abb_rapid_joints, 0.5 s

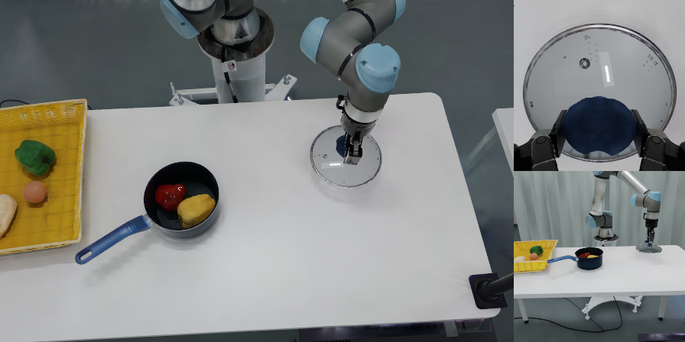R joints 162 -106 -108 -57 90 142, 295 473 98, 0 0 -100, -94 -35 0, 62. Camera 829 523 992, -39 -22 -90, -46 89 -2
MoveAbsJ [162.1,-106.0,-107.9,-56.6,89.7,142.0], vmax, fine, tool0;
g_MoveTo 62.1;

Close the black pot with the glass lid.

MoveAbsJ [153.3,-99.0,-104.3,-67.2,89.6,132.0], vmax, fine, tool0;
g_MoveTo 21.0;
